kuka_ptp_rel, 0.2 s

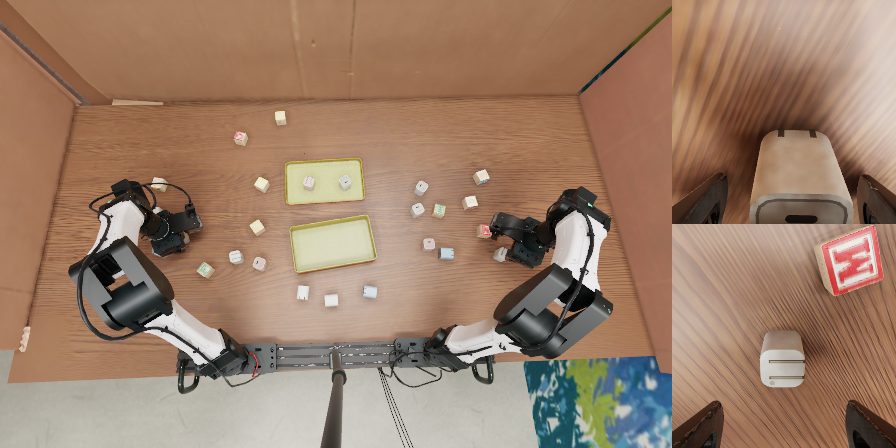R joints -41 104 77 -67 -1 -100, 241 -464 87, -1 1 -100, 86 -52 -1, 60. L joints 30 117 78 -52 -1 94, 316 435 14, -1 0 -100, -90 -44 1, 60. Camera 65 1 932, 29 -1 -96, -4 -100 0

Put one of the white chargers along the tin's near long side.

R: PTP_REL {A1 0.00, A2 -0.06, A3 0.00, A4 0.00, A5 0.00, A6 0.00}
R: GRIP(59.3)
L: PTP_REL {A1 0.09, A2 -0.10, A3 -0.10, A4 0.09, A5 0.13, A6 0.09}
L: GRIP(26.0)
